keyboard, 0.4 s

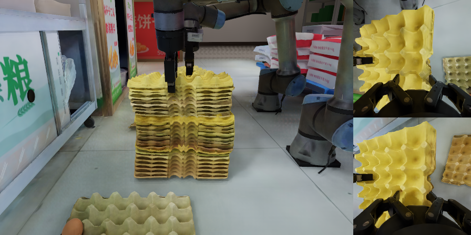R 47 177 945, -1 90 -43, 7 43 90, 87. L -12 161 753, 3 97 26, -6 26 -96, 87. Camera 453, 0 33 94, 100 0 0

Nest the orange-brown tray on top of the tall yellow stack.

R> r25 w1 L> d1 r8
